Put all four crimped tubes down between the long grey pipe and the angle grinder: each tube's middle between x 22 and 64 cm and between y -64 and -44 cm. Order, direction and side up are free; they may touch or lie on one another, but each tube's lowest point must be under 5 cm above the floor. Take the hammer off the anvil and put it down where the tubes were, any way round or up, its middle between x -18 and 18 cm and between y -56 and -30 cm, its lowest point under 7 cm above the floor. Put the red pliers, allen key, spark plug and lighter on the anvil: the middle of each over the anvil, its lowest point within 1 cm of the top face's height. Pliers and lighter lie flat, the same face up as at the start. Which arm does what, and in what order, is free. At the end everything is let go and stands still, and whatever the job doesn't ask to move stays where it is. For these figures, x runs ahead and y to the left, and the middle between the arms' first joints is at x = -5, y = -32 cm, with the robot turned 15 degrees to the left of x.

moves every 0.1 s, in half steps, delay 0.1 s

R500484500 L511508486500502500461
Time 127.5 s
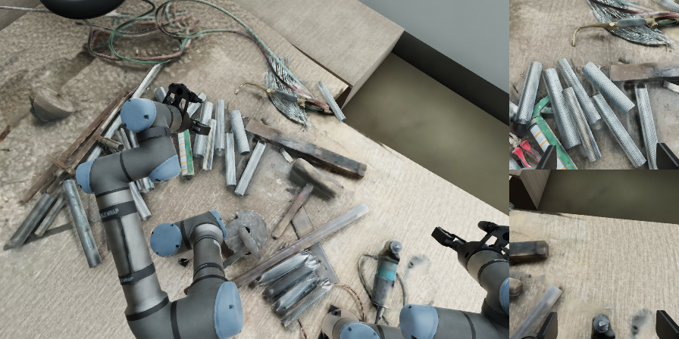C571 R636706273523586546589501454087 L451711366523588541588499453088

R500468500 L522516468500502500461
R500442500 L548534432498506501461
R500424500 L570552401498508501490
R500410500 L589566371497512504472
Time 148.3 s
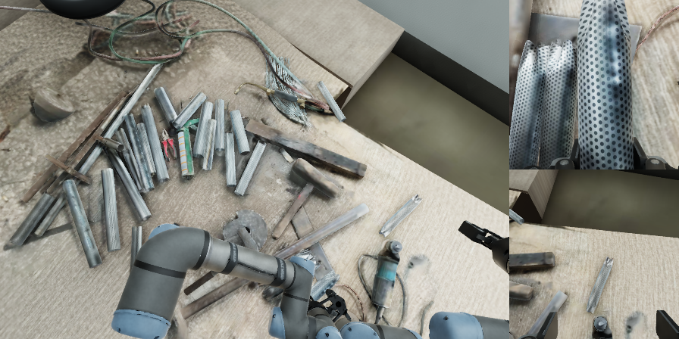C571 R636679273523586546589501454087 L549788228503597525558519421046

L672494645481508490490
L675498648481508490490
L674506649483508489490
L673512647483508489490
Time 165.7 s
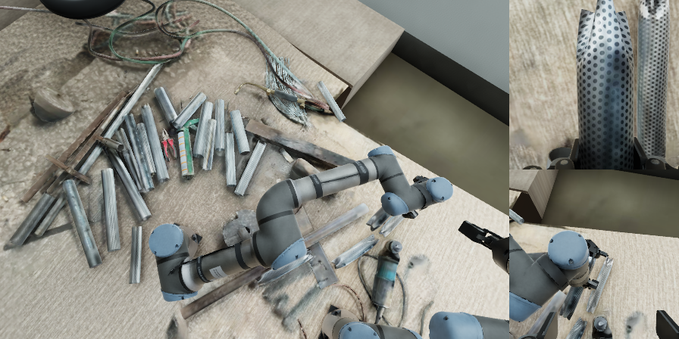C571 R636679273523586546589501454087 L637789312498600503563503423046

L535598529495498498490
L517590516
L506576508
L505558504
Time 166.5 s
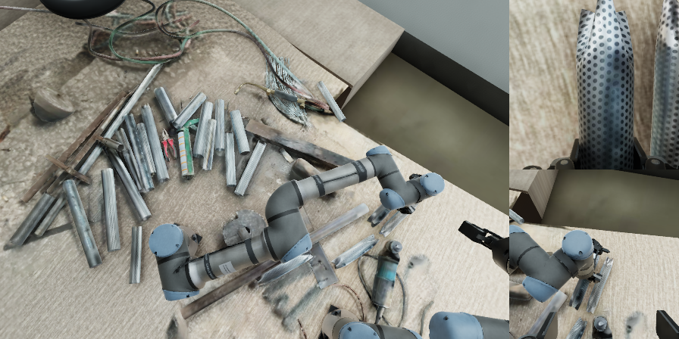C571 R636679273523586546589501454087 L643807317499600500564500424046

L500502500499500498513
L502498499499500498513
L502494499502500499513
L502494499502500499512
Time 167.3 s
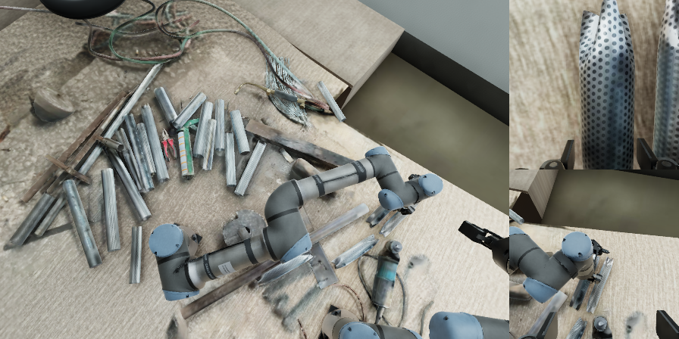C571 R636679273523586546589501454087 L643808317500600500564500424059

hold
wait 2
L500482500
L500462500
L487420493
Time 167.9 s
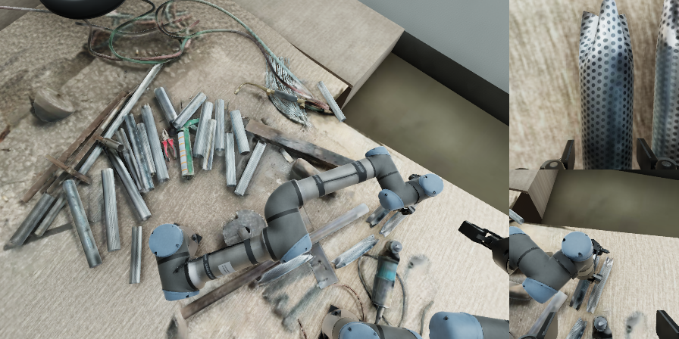C571 R636679273523586546589501454087 L643806317500600500564500424059

L475386486502500504500
L435392461508502507500
L438408462510504506500
L403430442514506509500
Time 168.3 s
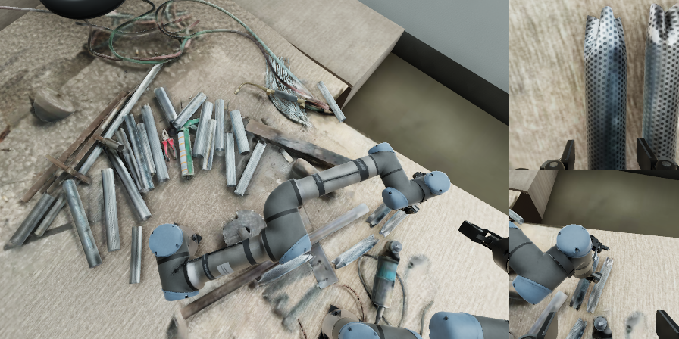C571 R636679273523586546589501454087 L640795315499600501564502423059

L374458426519506510500
L346474411523508513500
L327484400524508517500
L315490395527510518500
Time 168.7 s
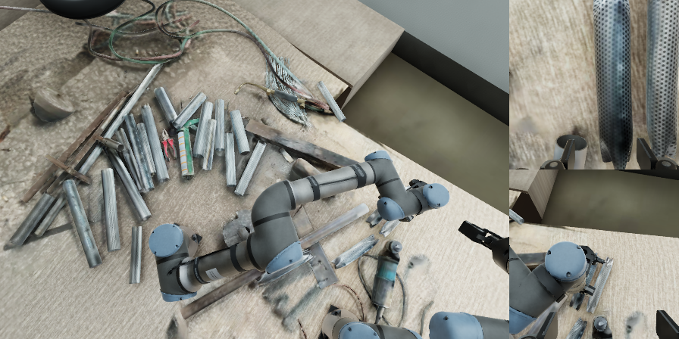C571 R636679273523586546589501454087 L627788307495599509562510422059

L309494392527510518500
L309494392527510518500
L306496391527510518500
L309496392527510518500
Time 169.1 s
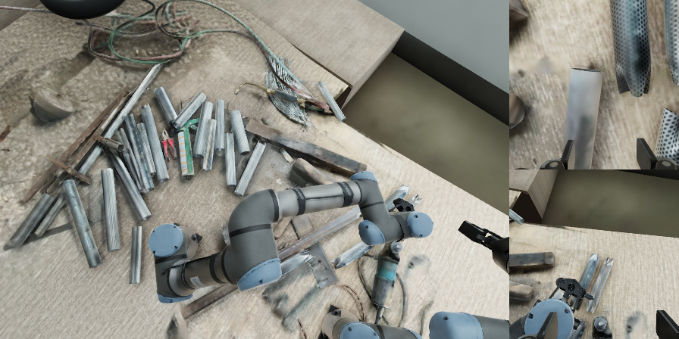C571 R636679273523586546589501454087 L605787294488597520558523422059

L309496392527510518500
L309494392529510517500
L309494392529510517500
L309494392529510517500
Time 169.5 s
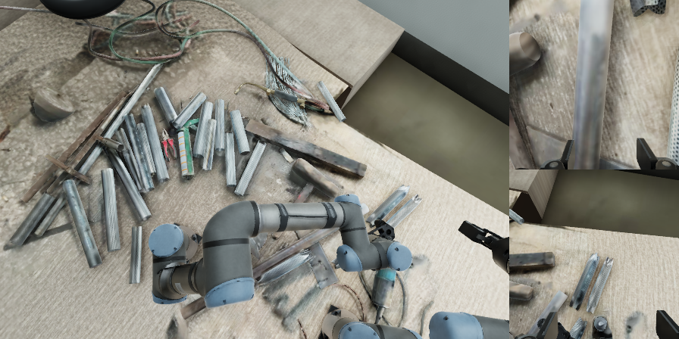C571 R636679273523586546589501454087 L582786281482593531552536423059

L309494392529510517500
L309494392528510519500
L309494392528510519500
L310494393528510519500
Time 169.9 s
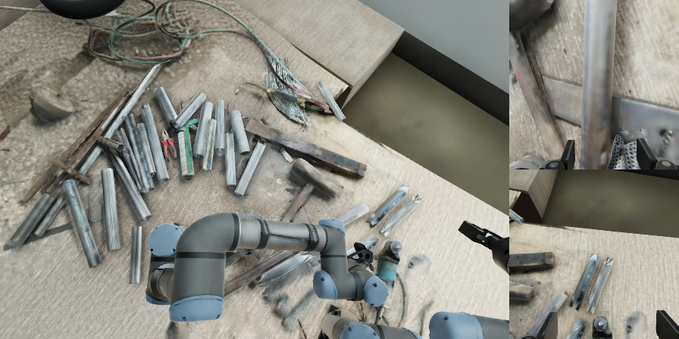C571 R636679273523586546589501454087 L560785268477587543546549426059

L319512398527510518500
L326530403526510516500
L368550427520508512500
L406564449514506509500
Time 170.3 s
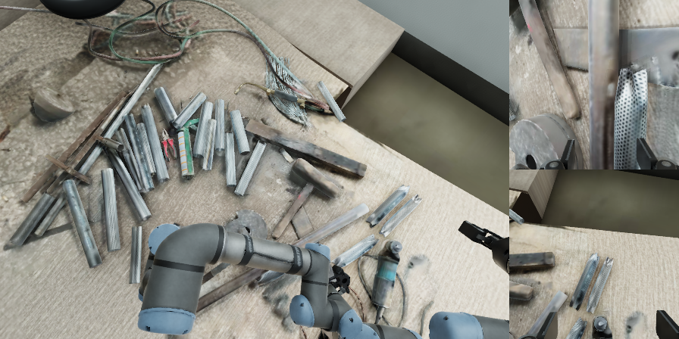C571 R636679273523586546589501454087 L538786255473580553539560430059

L442552471509504504500
L469540484
L483526493
L492516497
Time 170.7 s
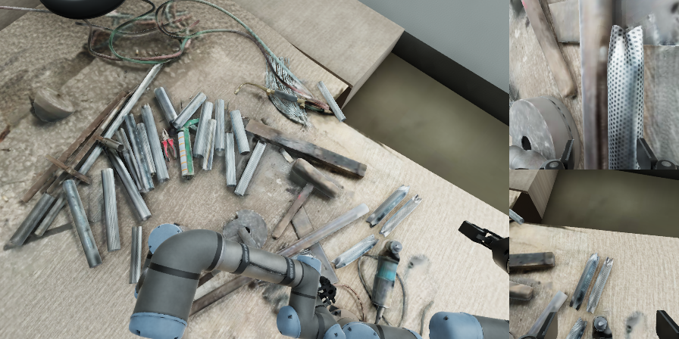C571 R636679273523586546589501454087 L530791250472577558536564432059

L496510500
L497508499
L498506501
L498504501
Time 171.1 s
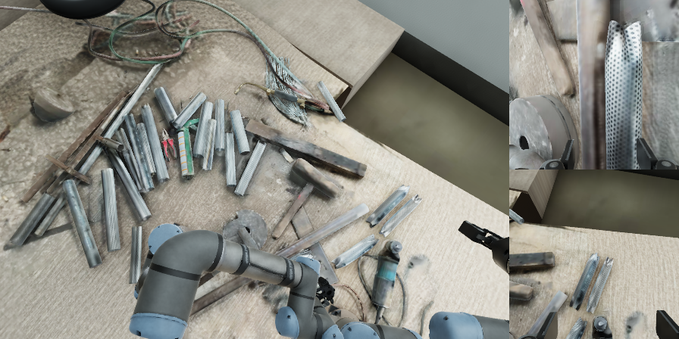C571 R636679273523586546589501454087 L529792250472577558536564432059

hold
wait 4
L502512499
L504526500
L505546502
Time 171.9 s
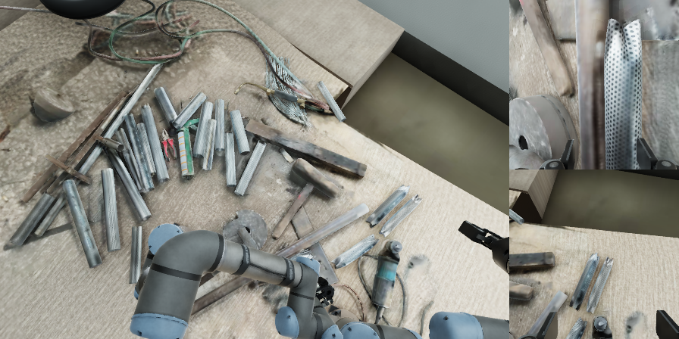C571 R636679273523586546589501454087 L529793250472577558536564432059

L506560503
L503562510
L498560517
L493552522
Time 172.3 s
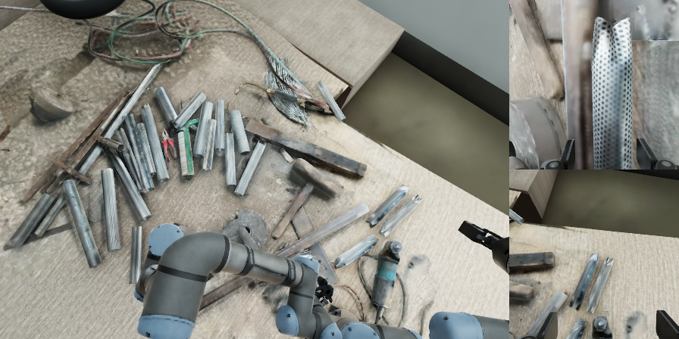C571 R636679273523586546589501454087 L530799250472577558536564432059

L490544523
L489536522
L490530521
L492524515
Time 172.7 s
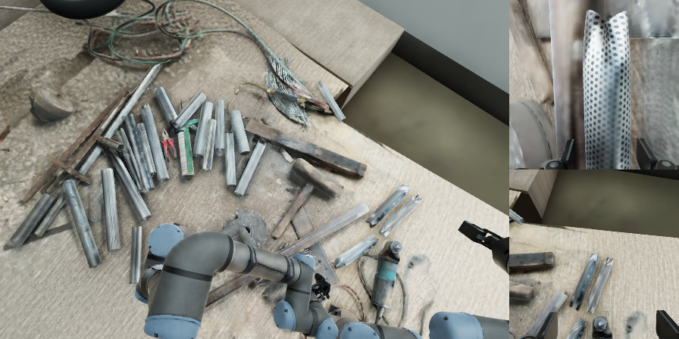C571 R636679273523586546589501454087 L529805253472577558536564432059

L495518512
L496512509
L497508506
L499506503498498501460
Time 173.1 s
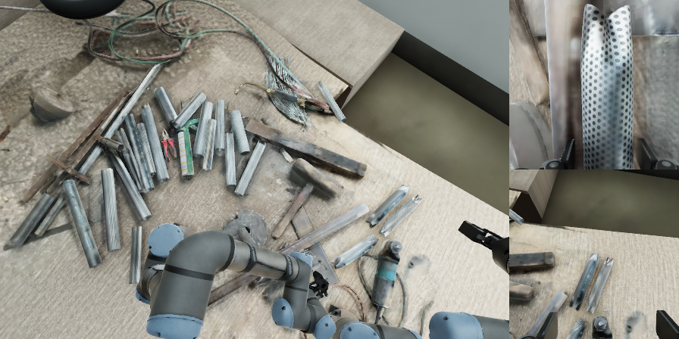C571 R636679273523586546589501454087 L528807254472577558536564432059

L500504500498498501460
L502504499498498501460
L501502497
L500500500500500500460
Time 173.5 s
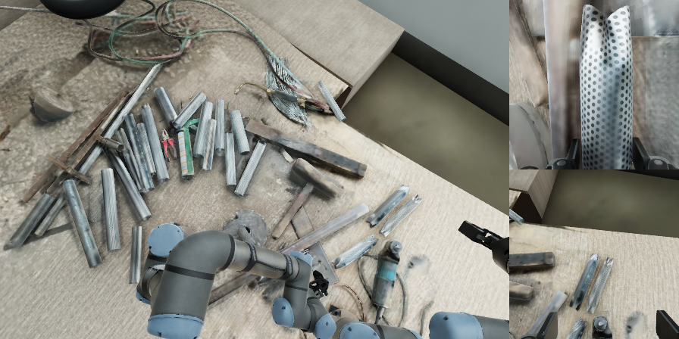C571 R636679273523586546589501454087 L528807255472577558536564432048

L500500500500500500460
L500500500500500500460
L500500500500500500460
L503482496496500497490
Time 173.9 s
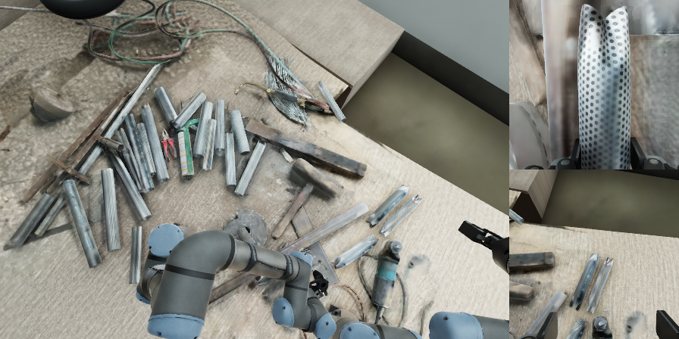C571 R636679273523586546589501454087 L528807255471577557536564432045

L505466493494500497490
L512422485485500492490
L523382479477500487490
L560372494468500481490
L595372514459498476490
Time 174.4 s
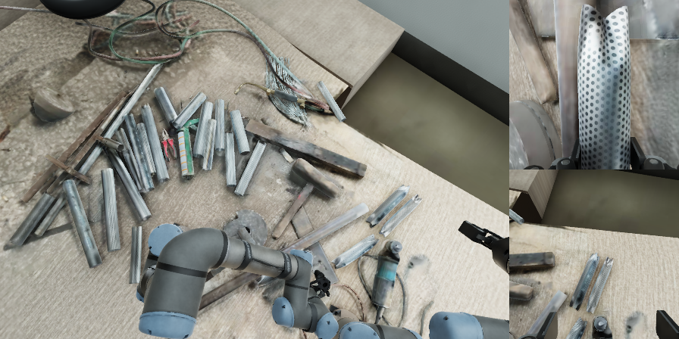C571 R636679273523586546589501454087 L529800253473580553538559429045

L630404543455496474490
L657436565455496474490
L673462582455496474490
L682478591455496474490
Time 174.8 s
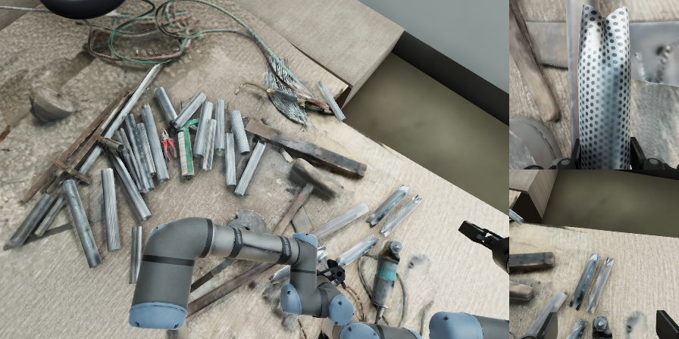C571 R636679273523586546589501454087 L542789257480591537544542421045

L685490596455496474490
L688494599455496474490
L684504599458494475490
L680514596459494476490
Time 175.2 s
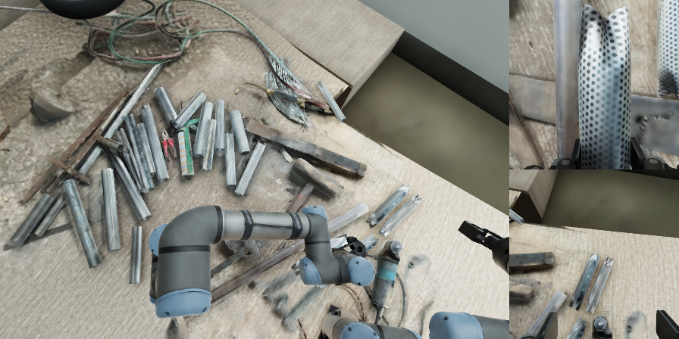C571 R636679273523586546589501454087 L564787267490598519549521415045

L647540580468496481490
L618562563474496484490
L578580543483498489490
L550590526489500492490
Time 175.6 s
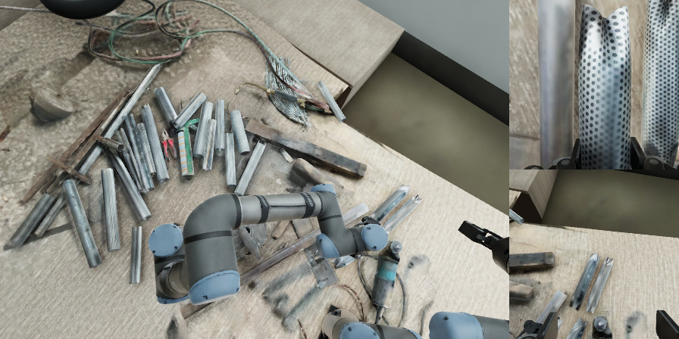C571 R636679273523586546589501454087 L583791277498600504552504415045

L528582515494500497490
L515572508
L504558503
L501546502
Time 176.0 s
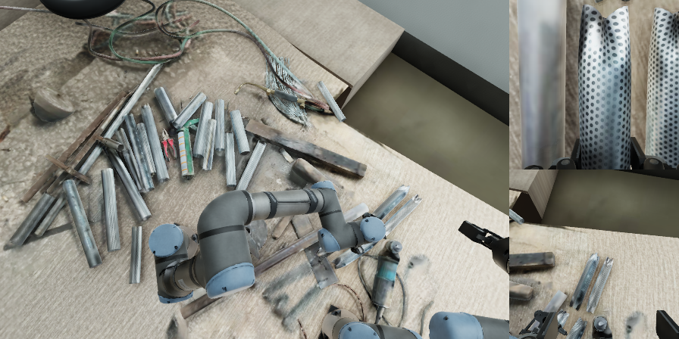C571 R636679273523586546589501454087 L587801280500600500552500415045

L500532500
L500524500
L500516500500500500514
L500510500500500500511
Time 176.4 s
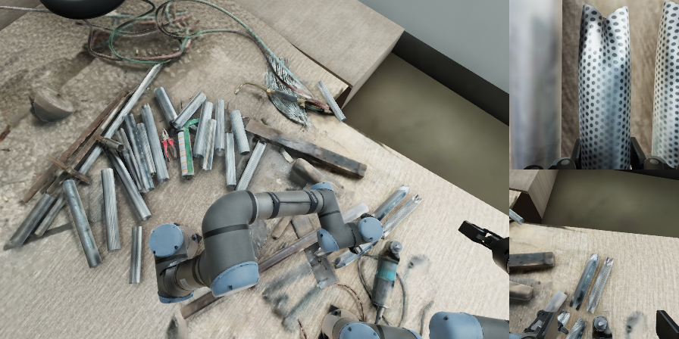C571 R636679273523586546589501454087 L588805280500600500552500415045

L499506498502500499511
L499504498502500499511
L499502498502500499510
hold
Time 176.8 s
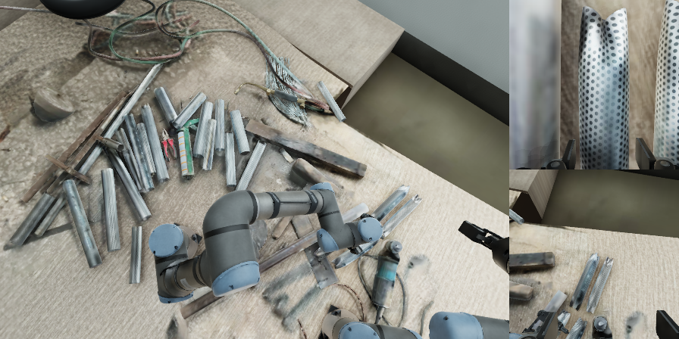C571 R636679273523586546589501454087 L588806280500600500552500415056

hold
hold
hold
hold
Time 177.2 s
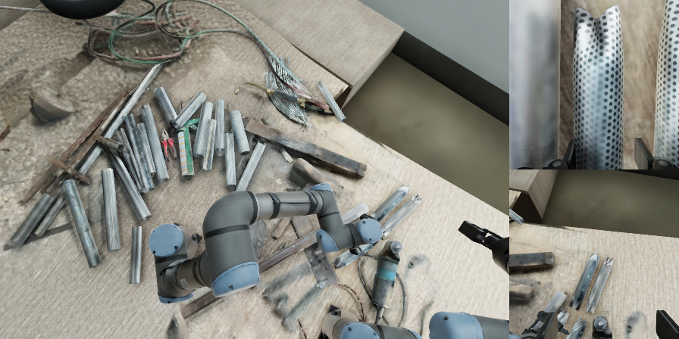C571 R636679273523586546589501454087 L587807280500600500552500415055

hold
hold
L501478502
L501458502
L486416498
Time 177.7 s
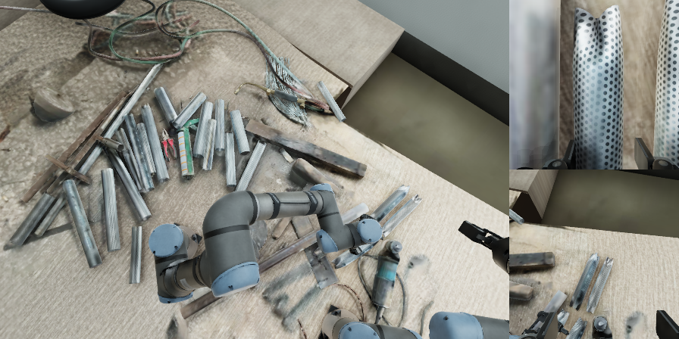C571 R636679273523586546589501454087 L587806280500600500552501415055

L471376497
L423376490501500497500
L381388483503500494500
L340418477503498492500
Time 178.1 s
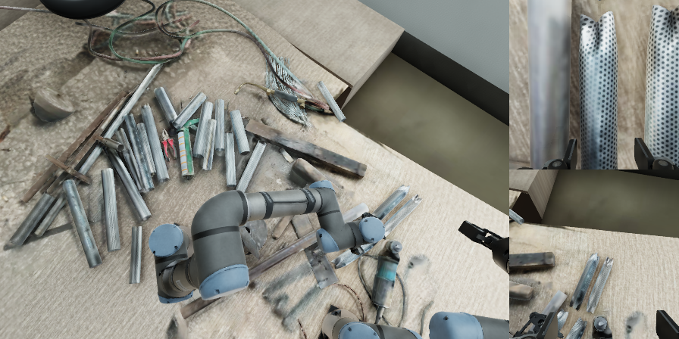C571 R636679273523586546589501454087 L584794279500600501552500415055

L313442473504498491500
L298460471506498490500
L289470471506498490500
L286474469506498490500
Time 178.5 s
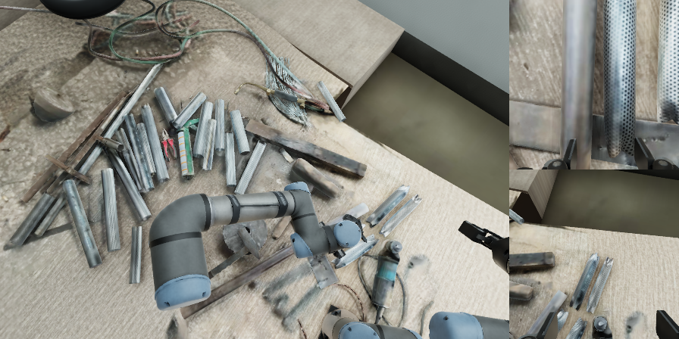C571 R636679273523586546589501454087 L563786276504600502553500415055

L284476470506498490500
L284478470506498490500
L286480469506498490500
L286480469506498490500
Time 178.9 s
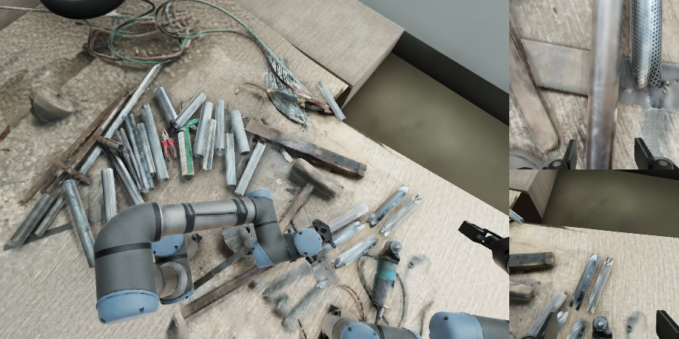C571 R636679273523586546589501454087 L537782272508600505553500415055

L286480469506498490500
L285480467507498492500
L283482468507498492500
L289488470507500492500
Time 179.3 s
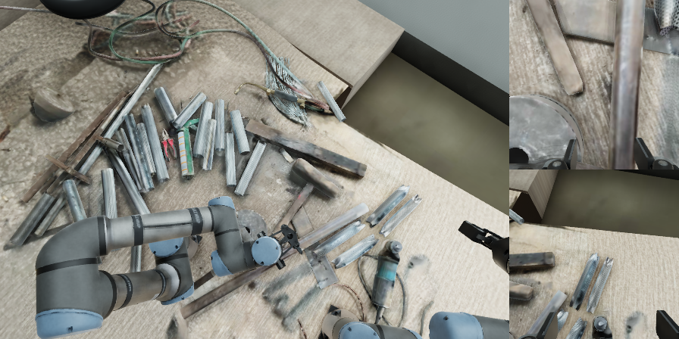C571 R636679273523586546589501454087 L511779268512599508554500416055

L294494471506500490500
L336514479505500493500
L375530485503500494500
L421532491
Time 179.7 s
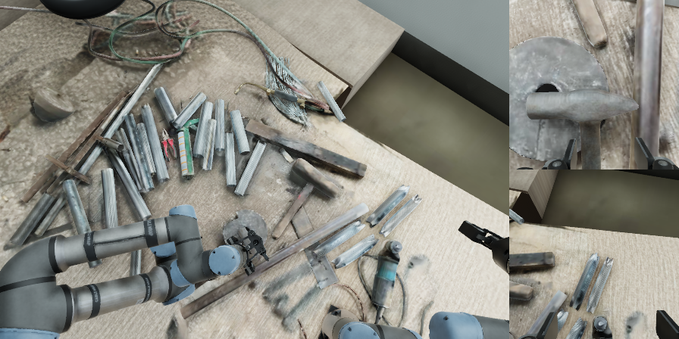C571 R636679273523586546589501454087 L487777265516598510554500416055

L455526496
L477516499
L488508499
L495504498
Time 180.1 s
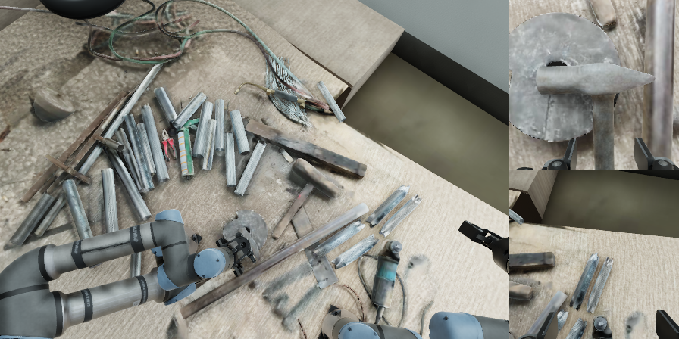C571 R636679273523586546589501454087 L480781264517598511554500416055

hold
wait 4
L505518502500498500500
L509538504
L514560506500496500500
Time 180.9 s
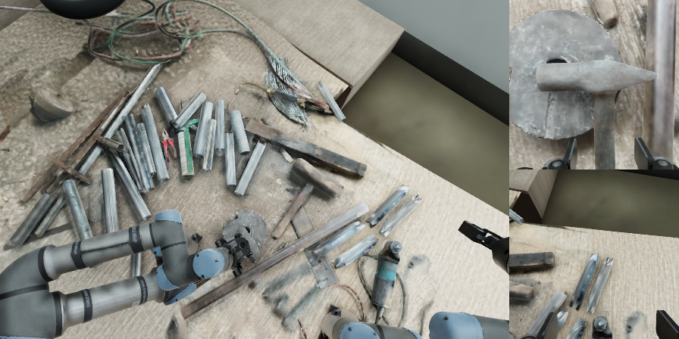C571 R636679273523586546589501454087 L480782264517598511554500416055

L518576509500494500500
L516576510
L514570509
L511556508
